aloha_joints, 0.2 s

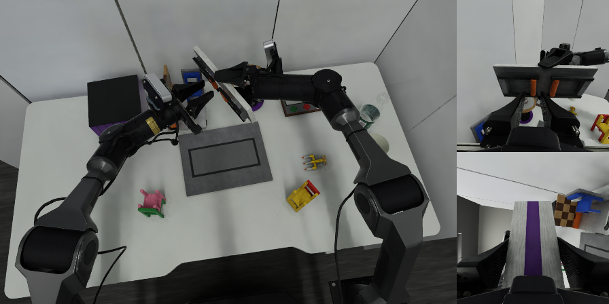R joints 9 125 -107 84 62 -20, 500 -27 283, 28 94 -18, 12 -22 -97, 84. L joints -14 118 -85 66 -53 -52, 498 22 270, 49 -87 -1, -87 -49 0, 30. Camera 109 12 860, 36 -4 -93, -12 -99 0
[-0.244, 2.066, -1.479, 1.153, -0.934, -0.913, 0.30, 0.162, 2.189, -1.873, 1.469, 1.089, -0.346, 0.84]

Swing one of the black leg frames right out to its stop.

[-0.247, 2.066, -1.481, 1.146, -0.935, -0.909, 0.30, 0.162, 2.189, -1.873, 1.469, 1.089, -0.346, 0.68]
